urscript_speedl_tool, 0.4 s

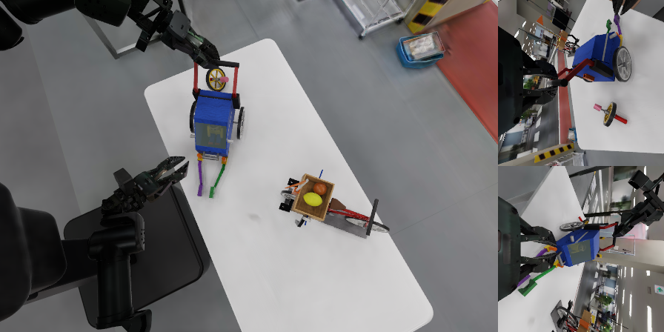R -217 797 215, 67 33 66, 73 -13 -67, 19. L -99 649 485, 72 66 -24, 14 20 97, 16. Camera 899, 0 97 24, 100 0 0

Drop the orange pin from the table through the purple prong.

speedl(in_tool([0.000, 0.000, -0.001, 0.00, 0.00, 0.00]), a=5) # right
rq_move(199) # right
speedl(in_tool([-0.004, -0.020, -0.003, -0.07, 0.01, 0.06]), a=5) # left
rq_move(255) # left
